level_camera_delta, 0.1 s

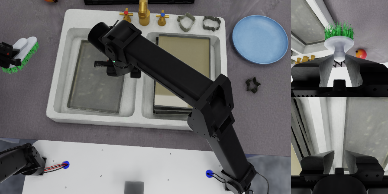R -56 723 316, 0 99 13, -100 -1 8, 24. L -354 597 328, 24 83 50, -91 2 41, 23. Camera 816, 1 95 31, 100 -1 0

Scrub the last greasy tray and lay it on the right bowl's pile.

R491540515504505497500 L500500500500500500477
